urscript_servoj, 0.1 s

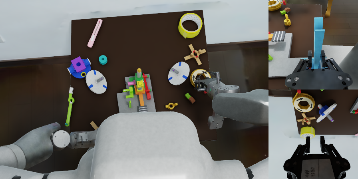R joints 83 67 -126 -124 -70 -5 47, 359 -227 192, 50 6 -87, -11 99 0, 22. L joints -16 47 83 -78 -22 -31 -22, 192 38 63, 9 -92 -39, -100 -10 0, 21. Camera 10 23 1291, 28 -1 -96, -3 -100 0
servoj([1.4452, 1.1610, -2.1925, -2.1621, -1.2210, -0.0936, 0.8285]) # right
rq_move(174) # right
servoj([-0.2797, 0.8123, 1.4491, -1.3621, -0.3854, -0.5353, -0.3903]) # left
rq_move(179) # left

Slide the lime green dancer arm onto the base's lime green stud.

servoj([-0.2800, 0.8480, 1.4475, -1.3831, -0.3944, -0.5482, -0.4008]) # left
rq_move(175) # left
